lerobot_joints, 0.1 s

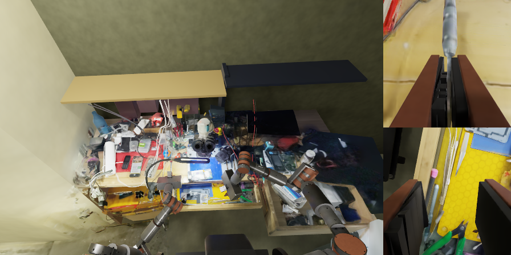R joints -31 73 37 -94 63 103 -31, 387 -106 106, 0 20 -98, 97 25 5, 27. L joints -92 -101 128 -111 43 82 -43, 534 229 54, 77 3 -63, 4 -100 1, 3. Camera -44 72 1226, 64 1 -77, -3 -100 -3
{"right_j1.pos": -31.1, "right_j2.pos": 72.9, "right_j3.pos": 37.3, "right_j4.pos": -93.6, "right_j5.pos": 63.1, "right_j6.pos": 102.8, "right_j7.pos": -31.3, "right_grip.pos": 38, "left_j1.pos": -92.5, "left_j2.pos": -101.1, "left_j3.pos": 127.8, "left_j4.pos": -110.6, "left_j5.pos": 43.3, "left_j6.pos": 81.5, "left_j7.pos": -43.5, "left_grip.pos": 4}

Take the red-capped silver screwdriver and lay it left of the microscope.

{"right_j1.pos": -31.1, "right_j2.pos": 72.9, "right_j3.pos": 37.3, "right_j4.pos": -93.6, "right_j5.pos": 63.1, "right_j6.pos": 102.8, "right_j7.pos": -31.3, "right_grip.pos": 39, "left_j1.pos": -92.7, "left_j2.pos": -101.2, "left_j3.pos": 126.1, "left_j4.pos": -110.1, "left_j5.pos": 45.0, "left_j6.pos": 82.0, "left_j7.pos": -45.0, "left_grip.pos": 0}
